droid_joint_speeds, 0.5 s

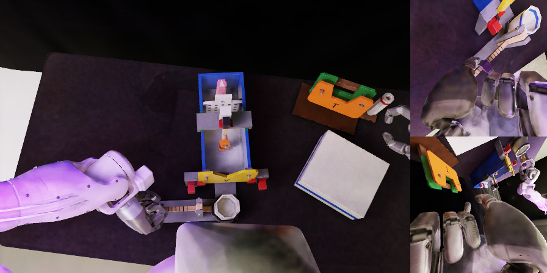R joints 87 -91 4 100 -84 6 17, 462 -332 279, 28 55 -79, -96 12 -25, 21, tips -55 -80 195, -48 -105 194, -28 -77 100, -9 -79 93, 10 -87 83. L joints -65 -121 126 116 116 -57 -14, 262 170 89, 31 -58 -75, -95 -28 -17, 38, tips -53 73 198, -50 118 198, -23 75 103, -3 77 97, 16 85 87. Camera 180 48 1045, 29 2 -96, 8 -100 0

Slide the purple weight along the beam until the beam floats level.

[0.00, 0.00, 0.00, 0.00, 0.00, 0.00, 0.00, 0.77, 0.000, 0.000, 0.000, 0.000, 0.000, 0.000, 0.000, 0.000, 0.000, 0.000, 0.000, 0.000, 0.000, 0.000, 0.000, 0.07, -0.04, -0.03, 0.04, 0.19, -0.02, 0.18, 0.60, 0.000, 0.000, 0.000, 0.000, 0.000, 0.000, 0.000, 0.000, 0.000, 0.000, 0.000, 0.000, 0.000, 0.000, 0.000]
